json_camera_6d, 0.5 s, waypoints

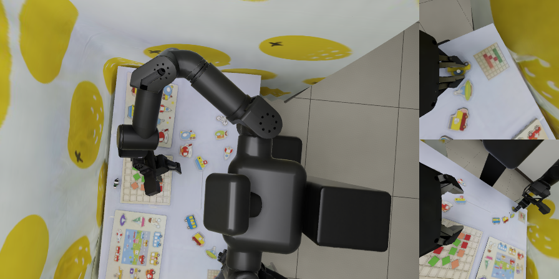R -150 137 1267, 42 42 80, -88 39 26, 80. L 65 518 1424, -15 29 95, -81 -58 5, 22. Camera 1473, 0 -5 -100
{"right": {"position": [-0.150, 0.137, 1.267], "rotation": [0.201, 0.822, -0.533, -0.883, 0.388, 0.265], "gripper": 0.080}, "left": {"position": [0.065, 0.518, 1.424], "rotation": [-0.561, 0.762, -0.323, -0.814, -0.579, 0.046], "gripper": 0.022}}

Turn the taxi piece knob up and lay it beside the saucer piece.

{"right": {"position": [-0.150, 0.137, 1.267], "rotation": [0.202, 0.822, -0.533, -0.883, 0.388, 0.264], "gripper": 0.081}, "left": {"position": [0.066, 0.515, 1.353], "rotation": [-0.562, 0.762, -0.322, -0.814, -0.579, 0.051], "gripper": 0.050}}
